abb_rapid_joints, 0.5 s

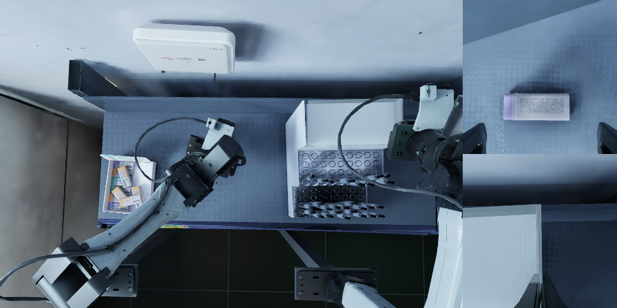R joints -12 91 94 -66 -5 -10, 372 -371 240, 47 0 -88, -1 -100 0, 3. L joints -47 116 79 -28 -15 -26, 351 0 39, 46 -13 -88, -29 -96 -2, 79. Camera 266 -53 900, 8 2 -100, 1 -100 -2
T_ROB_R: MoveAbsJ [-11.5,90.8,93.9,-65.5,-5.4,-9.9], vmax, fine, tool0;
T_ROB_R: g_MoveTo 3.1;
T_ROB_L: MoveAbsJ [-46.7,115.9,78.7,-27.9,-14.5,-26.1], vmax, fine, tool0;
T_ROB_L: g_MoveTo 79.4;

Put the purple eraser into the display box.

T_ROB_R: g_MoveTo 0.3;
T_ROB_L: MoveAbsJ [-45.4,120.1,78.9,-23.2,-13.0,-24.3], vmax, fine, tool0;
T_ROB_L: g_MoveTo 80.5;
